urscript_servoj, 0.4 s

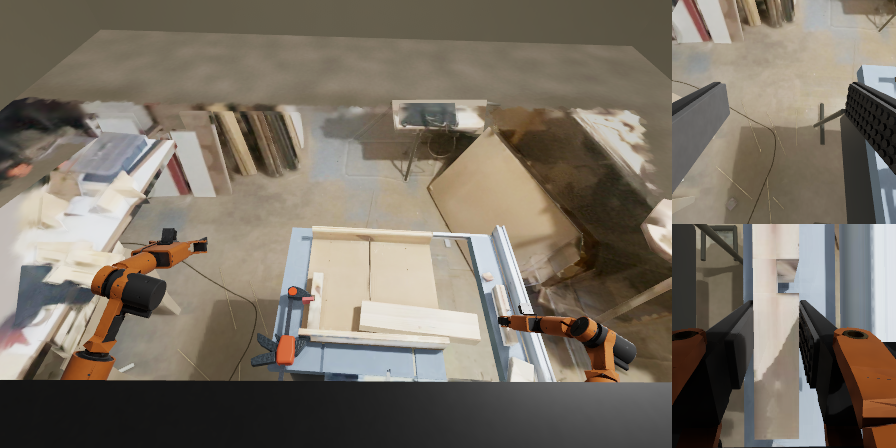R joints 100 -78 -64 -64 18 57 -31, 425 -526 36, 40 -3 -91, -6 -100 1, 25. L joints -83 -89 107 -118 14 65 -18, 550 388 278, 73 1 -68, 1 -100 0, 73. Torso joints 199. Base. Camera 57 0 987, 62 0 -79, 0 -100 0
servoj([1.7411, -1.3569, -1.1142, -1.1146, 0.3180, 0.9916, -0.5335]) # right
rq_move(169) # right
servoj([-1.4428, -1.5462, 1.8601, -2.0553, 0.2513, 1.1386, -0.3107]) # left
rq_move(0) # left
set_torso([0.199])
set_base([0.000, 0.000, 0.0000])

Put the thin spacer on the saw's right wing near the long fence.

servoj([1.7435, -1.3569, -1.1143, -1.0927, 0.3210, 0.9776, -0.5393]) # right
rq_move(206) # right
set_base([0.000, 0.000, -0.0006])
